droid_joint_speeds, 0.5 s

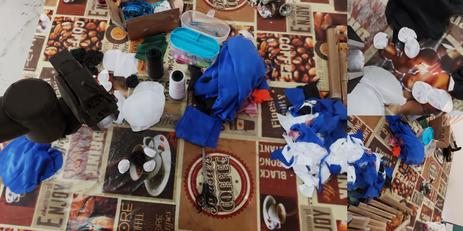R joints 23 -21 -63 -153 11 74 95, 252 -436 216, 73 31 -61, 38 -93 -1, 107. L joints 100 125 83 -119 164 -14 79, 390 174 43, 1 1 -100, 60 -80 0, 35. Camera 153 3 711, 35 -1 -94, -1 -100 0

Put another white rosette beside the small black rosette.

[0.00, 0.00, 0.00, 0.00, 0.00, 0.00, 0.00, 0.00, 0.01, 0.12, -0.26, -0.39, -0.14, -0.50, -0.06, 0.80]
